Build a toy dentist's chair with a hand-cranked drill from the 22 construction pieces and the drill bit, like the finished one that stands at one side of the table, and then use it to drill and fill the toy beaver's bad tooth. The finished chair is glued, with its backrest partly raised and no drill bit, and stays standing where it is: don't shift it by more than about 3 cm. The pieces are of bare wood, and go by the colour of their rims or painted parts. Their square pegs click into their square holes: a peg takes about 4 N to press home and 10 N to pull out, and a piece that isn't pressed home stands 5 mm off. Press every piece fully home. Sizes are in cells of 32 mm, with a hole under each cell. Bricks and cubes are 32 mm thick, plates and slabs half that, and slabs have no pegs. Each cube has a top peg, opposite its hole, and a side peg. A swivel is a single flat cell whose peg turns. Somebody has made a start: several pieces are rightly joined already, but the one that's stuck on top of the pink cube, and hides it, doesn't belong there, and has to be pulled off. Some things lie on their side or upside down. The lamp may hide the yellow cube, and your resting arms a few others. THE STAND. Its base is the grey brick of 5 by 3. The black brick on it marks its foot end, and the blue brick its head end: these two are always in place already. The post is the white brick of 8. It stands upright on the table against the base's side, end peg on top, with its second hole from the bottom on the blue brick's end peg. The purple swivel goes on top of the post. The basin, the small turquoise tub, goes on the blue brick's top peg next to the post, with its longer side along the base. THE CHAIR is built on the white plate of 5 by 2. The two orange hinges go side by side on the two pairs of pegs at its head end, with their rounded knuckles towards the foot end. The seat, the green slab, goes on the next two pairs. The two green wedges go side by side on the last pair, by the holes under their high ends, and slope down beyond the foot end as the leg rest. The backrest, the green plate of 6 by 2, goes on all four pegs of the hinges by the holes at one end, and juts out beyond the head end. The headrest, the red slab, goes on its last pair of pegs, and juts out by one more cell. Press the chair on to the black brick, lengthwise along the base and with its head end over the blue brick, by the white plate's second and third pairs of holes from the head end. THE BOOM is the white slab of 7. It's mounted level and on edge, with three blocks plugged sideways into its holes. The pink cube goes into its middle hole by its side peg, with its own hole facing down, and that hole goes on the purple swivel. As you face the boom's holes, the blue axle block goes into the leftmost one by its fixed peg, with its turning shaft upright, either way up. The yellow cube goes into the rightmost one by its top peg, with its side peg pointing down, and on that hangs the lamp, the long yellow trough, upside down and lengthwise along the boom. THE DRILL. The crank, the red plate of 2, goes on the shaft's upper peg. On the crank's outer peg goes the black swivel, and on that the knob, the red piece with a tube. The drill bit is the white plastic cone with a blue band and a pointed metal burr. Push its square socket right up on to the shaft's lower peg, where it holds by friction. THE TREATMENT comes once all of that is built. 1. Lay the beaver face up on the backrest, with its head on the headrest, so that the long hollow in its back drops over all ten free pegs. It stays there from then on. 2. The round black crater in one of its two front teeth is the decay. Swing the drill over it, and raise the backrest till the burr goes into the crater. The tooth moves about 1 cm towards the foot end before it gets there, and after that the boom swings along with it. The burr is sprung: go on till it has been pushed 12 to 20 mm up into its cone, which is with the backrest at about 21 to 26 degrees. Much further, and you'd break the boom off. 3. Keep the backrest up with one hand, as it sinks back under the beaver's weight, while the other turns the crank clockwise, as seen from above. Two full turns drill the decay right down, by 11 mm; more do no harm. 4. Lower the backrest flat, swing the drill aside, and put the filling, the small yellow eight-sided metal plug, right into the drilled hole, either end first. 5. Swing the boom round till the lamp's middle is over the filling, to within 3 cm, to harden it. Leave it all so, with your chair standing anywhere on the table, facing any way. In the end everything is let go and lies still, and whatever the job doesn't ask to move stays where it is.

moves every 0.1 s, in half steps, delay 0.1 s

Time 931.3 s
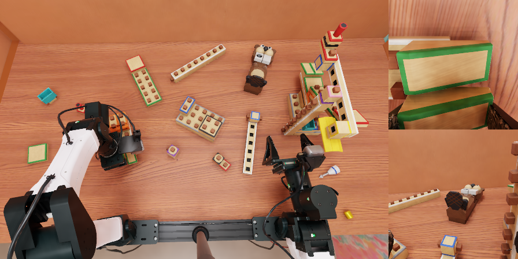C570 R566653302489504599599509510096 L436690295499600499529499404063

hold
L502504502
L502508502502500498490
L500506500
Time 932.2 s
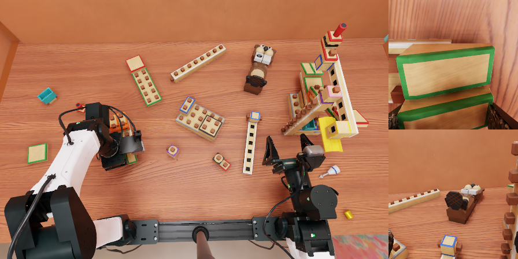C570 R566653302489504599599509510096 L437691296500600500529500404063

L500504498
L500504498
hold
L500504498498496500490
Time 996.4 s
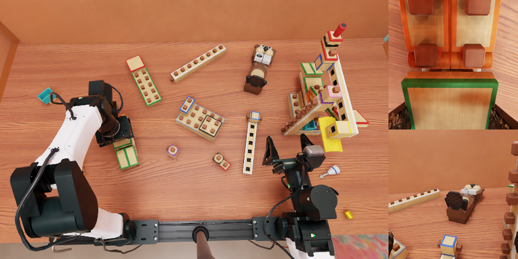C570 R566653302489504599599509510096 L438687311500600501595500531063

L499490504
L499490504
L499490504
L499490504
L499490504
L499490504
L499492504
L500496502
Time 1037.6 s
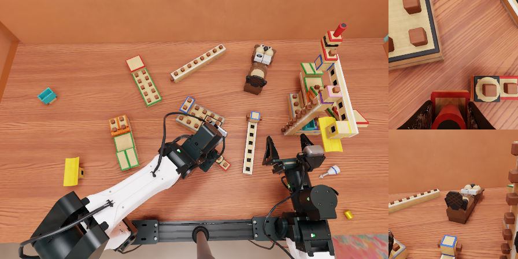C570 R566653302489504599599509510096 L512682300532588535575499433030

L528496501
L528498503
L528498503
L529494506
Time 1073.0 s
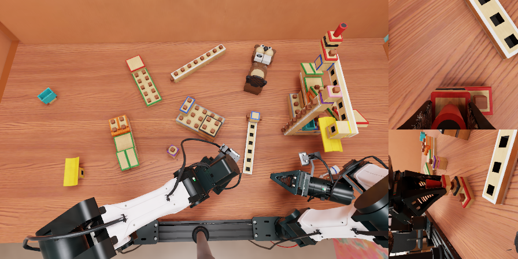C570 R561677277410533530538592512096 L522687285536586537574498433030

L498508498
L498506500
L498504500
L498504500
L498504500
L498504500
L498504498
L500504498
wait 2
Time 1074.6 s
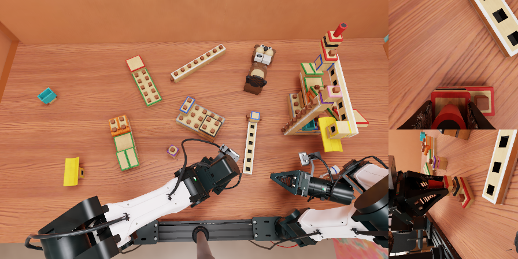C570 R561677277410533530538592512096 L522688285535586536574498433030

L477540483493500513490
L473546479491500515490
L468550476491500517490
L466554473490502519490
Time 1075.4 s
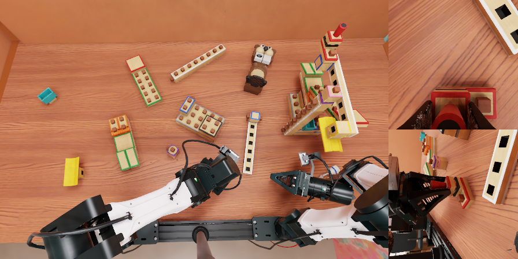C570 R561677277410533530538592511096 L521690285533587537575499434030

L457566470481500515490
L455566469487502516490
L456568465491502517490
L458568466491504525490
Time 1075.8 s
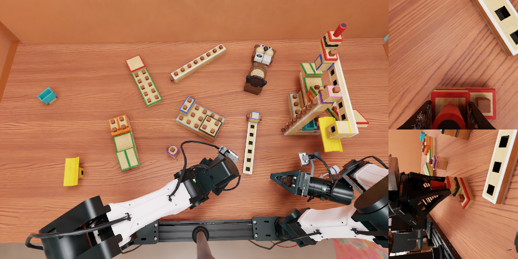C570 R561677277410533530538592511096 L521689285535586538575498434030

L457566468492502531490
L463562471487502534490
L462560473479502535490
L460560472475502526490
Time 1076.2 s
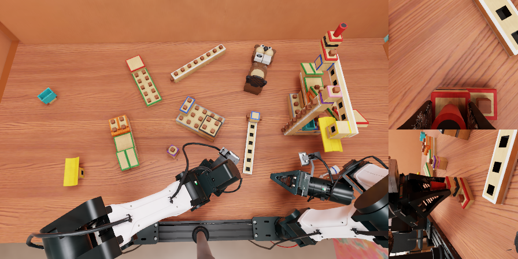C570 R561677277410533530538592511096 L521689285532586540576502435030

L460560472474502518490
L461562468479504514490
L460562466485504515490
L458564466486504518490
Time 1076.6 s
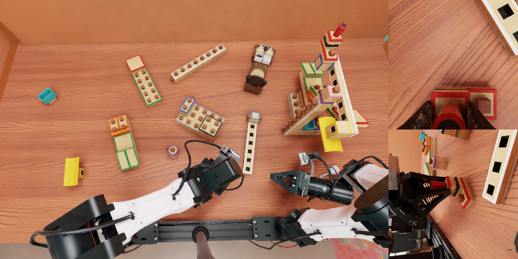C570 R561677277410533530538592511096 L522690285531587538576501435030

L458568466486504520490
L457566470486504520490
L457566470484504521490
L457566468484504521490
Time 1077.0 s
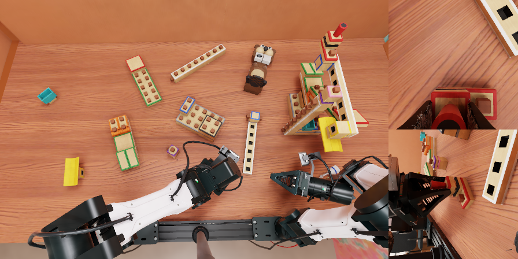C570 R561677277410533530538592511096 L521690285533586538576500435030

L459564468484504521490
L459564468484504521490
L459564470484504521490
L470544478489504514490
L483526485495504507490
L491514492499502504490
L500500500502502500490
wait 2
L498502498500502500528
L500502498500502500528
L500502498500502500523
hold
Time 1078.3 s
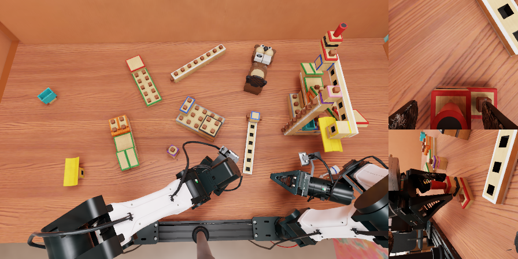C570 R561677277410533530538592511096 L521690285532587538576500435057

hold
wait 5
R501502504499500496500 L499494496
R505502507498498491500 L495486493
R511510508494498478500 L488466486
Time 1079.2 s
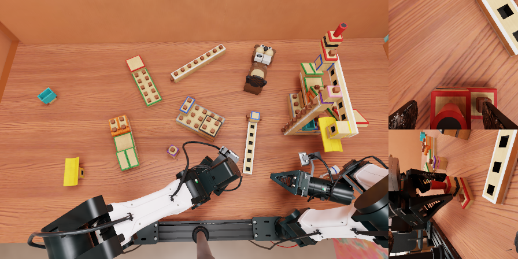C570 R561677277411533530538592511096 L521690285532587538576500435057

R515516509492496466500 L486444479
R522522504487494461500 L495414485503502493500
R525524499483496460500 L503396493504500491500
R523520498484498468500 L518404503507498487500
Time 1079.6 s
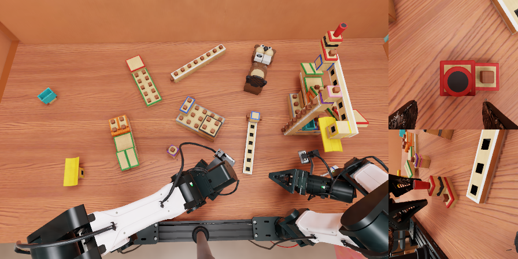C570 R563680277417548529553584511096 L515686281527590535575503434057

R530520493484494466500 L531398528507500483500
R537524489483492462500 L526402544502502488500
R534520492488492467500 L524416543502504488500
R538518493488492465500 L525436562502506488494
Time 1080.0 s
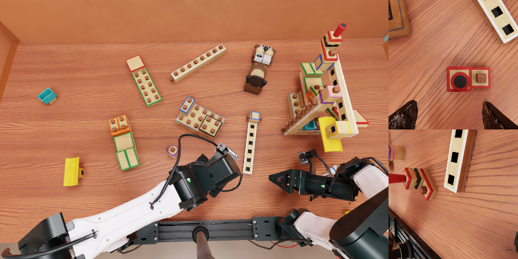C570 R566683276425563523565576505096 L517674283529589536575502434057

R542518494489492463500 L519462571499510494494
R545516496491490462500 L518468579497510495500
R550512495489492461500 L517468583497514493500
R554510496489494461500 L515466584500514492500
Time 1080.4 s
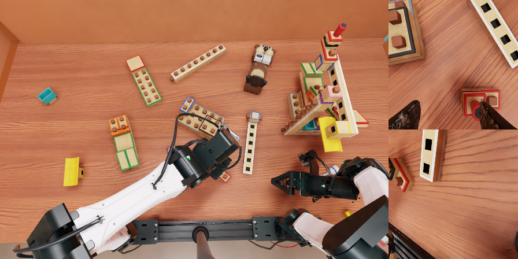C570 R570686273435574517576565504096 L518671295531589533574499433052

R555508498491494460500 L512468586500514492500
R559506501491496460500 L507472585502516490500
R561502501492498458500 L502472588502516490500
R563498502492498458500 L498472587504516489500
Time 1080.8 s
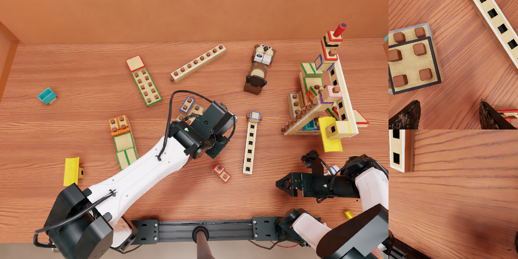C570 R577688271448585511586552502096 L517671308533589530572497430052

R565494502494500458500 L496470587505514487500
R569490503494500458500 L492474586507514487500
R568488505494500458500 L490474586507514487500
R570484505494502456500 L484476585508514487500
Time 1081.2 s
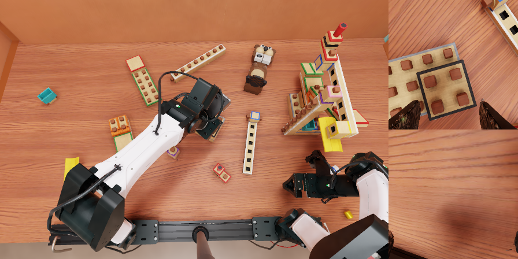C570 R584688270464593507593536501096 L514671322537588528569494428052

R570480505494504456500 L480476586508514487500
R570476505496504457500 L478478583508514487500
R570472507496506457500 L474482583510514488500
R570468507496506457500 L469488578510512488500
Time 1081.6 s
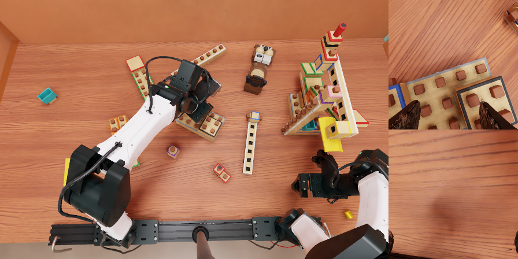C570 R592687269482598504598518498096 L508672335541586528566493425052

R568464509498508457500 L468492575510512488500
R568460509498508457500 L465492577513512486500
R568456509500510455500 L463494579515512486500
R568454509500510457500 L461492576515510486500
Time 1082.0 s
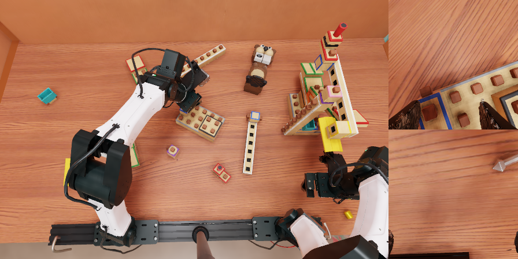C570 R600683268499600502600501495096 L500676345545584529564492423052

R566448508500510455500 L458494573517510487500
R564444508500512455500 L454494571517510487500
R562444507502512456500 L453496566516510489500
R564438506504514456500 L449496566516510489500
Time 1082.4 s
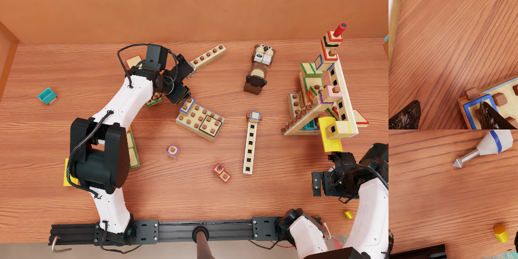C570 R606679268517599501598483491096 L491680355549581531562493422052

R562432504505516454500 L447496565518510489500
R558434505504514456500 L452494560518510489500
R561424501507518452500 L451494556518510489500
R564414498508520449500 L449494554518508489500
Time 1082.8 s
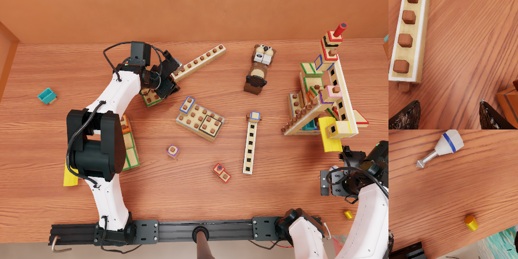C570 R613672267534594500593466485096 L482684363552578534560495420052

R562406495508522447500 L456492549518508489500
R554410494509522451500 L466490540516506491500
R546418494508520457500 L480486533514506492500
R535436498506514469500 L491480527511506494500
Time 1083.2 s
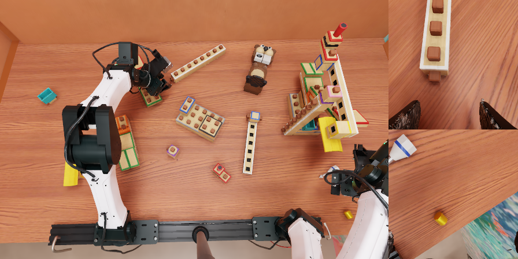C570 R620663266553585498582448477096 L474687368555575537559497419052

R530440502507512471500 L497480526509506494500
R526444501509512473500 L500480524509504496500
R524442502509512473500 L500484522507502495500
R522444502509510475500 L498484520507502495500
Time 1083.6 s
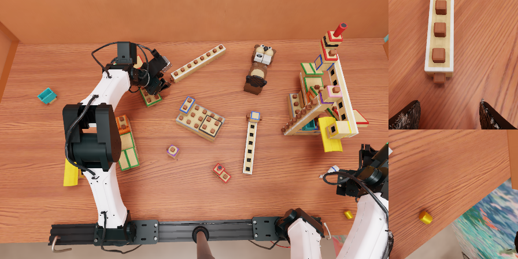C570 R622659264560580496576441472096 L473688369556574537557498418052

R522446504508510477500 L500484522507502495500
R522446504510508478500 L500482522507502495500
R522446504510508478500 L500480524509500496500
R520448504510508478500 L500480522509500496500
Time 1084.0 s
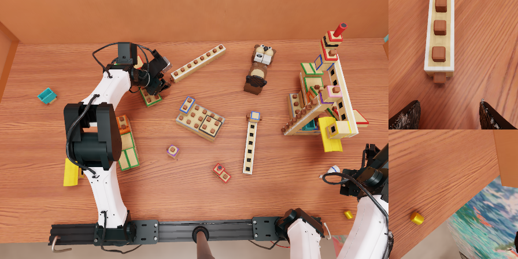C570 R624656263565576495572437470096 L474689370556574537557498418052

R518454503508508481500 L500482520507500495500
R515460505507506483500 L499484516505500495500
R513462508509504485500 L499484514503500494500
R513464508508504487500 L499484514503500494500
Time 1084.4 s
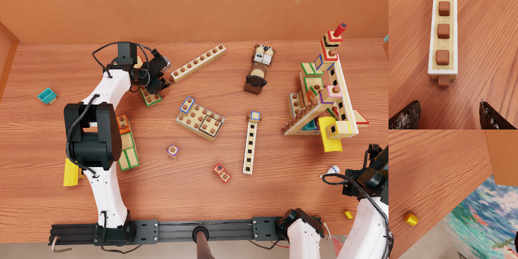C570 R625654263567574494569435468096 L474688371556573539557500418052

R510466510508504487500 L499484514503500494500
R512466510508504487500 L499484514503500494500
R512466510508504487500 L499484514503500494500
R513466508507504487500 L499484514503500494500
R511466508507504487500 L500484512
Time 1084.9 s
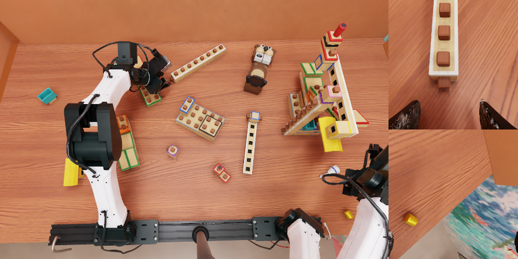C570 R625654263567574494568435467096 L474688371556573539557500418052

R510466510506502489500 L499488508
R510466510508502489500 L499494504
R510468510508502489500
R511468508506502489500
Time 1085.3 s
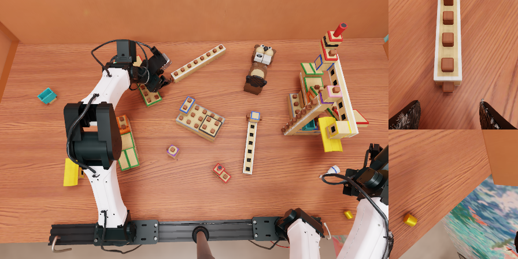C570 R625653263568573494568434467096 L474687372557572540557500418052

R511468508506502489500
R511468508506502489500
R511468508506502489500
R511470508506502489500
R509474508506502491500
R505484505503502494500
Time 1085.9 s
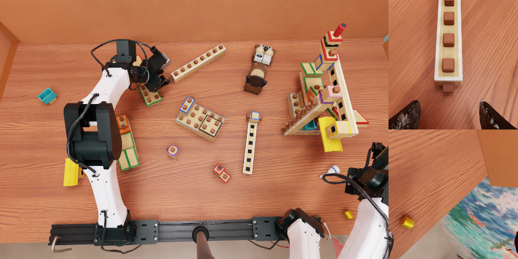C570 R626651263569572495566433466096 L474686373558571540557500418052

R503486505503502494500
R504488503
R504490503
R504490503
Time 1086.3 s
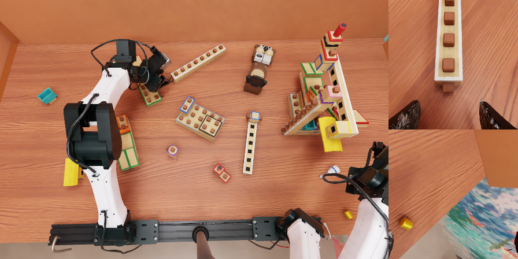C570 R626651264570571495566433466096 L474686373558571540557500418052

R504490503
R504490503
R511462494507510483500 L502502502
R517436483512516470500 L504506503
R518416471516524460500 L504506503
R515412462516526458500 L504504501
R510418469517524463500 L504500503
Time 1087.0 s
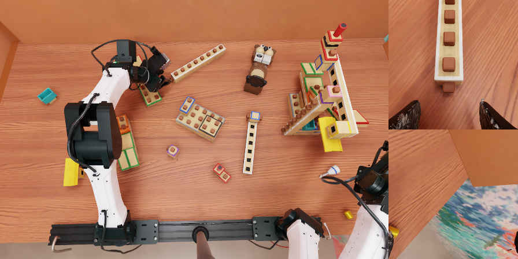C570 R628641261579560494553427457096 L474687373558572539557499418052

R502426476516520466500 L504498503
R487452506518504481500 L504498503
R476476530520490493500 L504498501
R462500542515476505500 L504498501
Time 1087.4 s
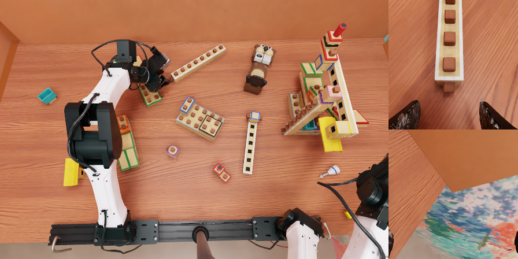C570 R627631261588548496539424447096 L474687373558572539557499418052

R453514544512468510500
R449520535504460513500 L504498501
R446524527496456511500
R444530516488452508500
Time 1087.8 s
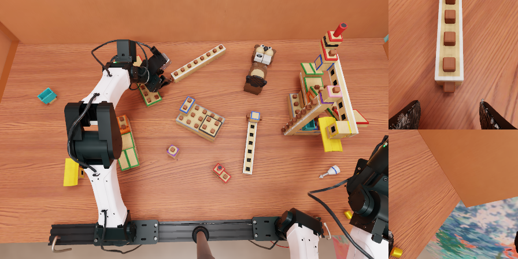C570 R620631266586550514550429451096 L474687373558572539557499418052

R443538512482450507500
R443550512480448508500
R444554516480448508500
R440558527487450516500
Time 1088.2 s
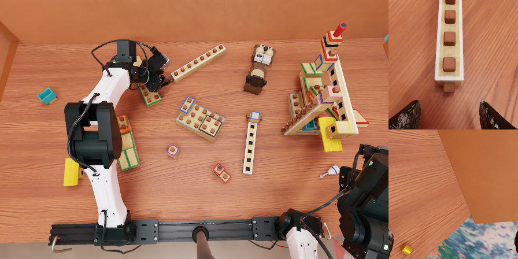C570 R611633268579552533561428466096 L474687373558572539557499418052

R435560535494454523500
R428562539498458532500
R424564539503462539500
R420562536506466544500
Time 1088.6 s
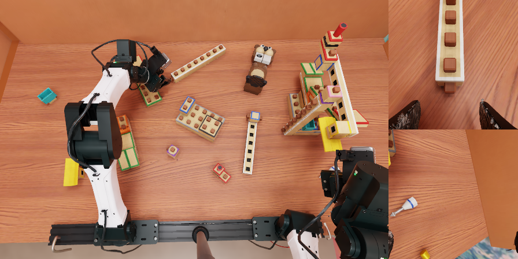C570 R602638273564559549573434483096 L474687373558571540557499418052

R415562531505468548500
R410560524501468549500
R407560517499470551500
R405558509496470552500
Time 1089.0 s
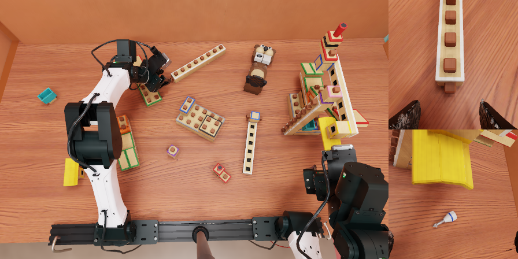C570 R590644278541567562587451495096 L474687373558571540557499418052

R404556504494472552500
R408552501494476552500
R417548497493480548500
R432544495492486541500
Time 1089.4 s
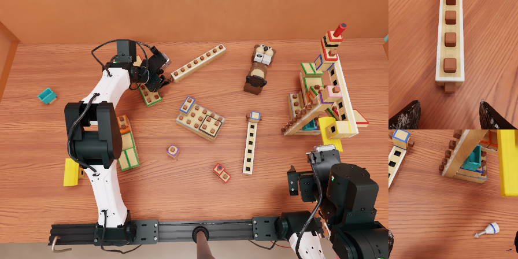C570 R578649280516573566596472508096 L474687373558571540557499418052

R442540497494488533500
R451536501496490530500
R459532502497492526500
R465530500496494522500
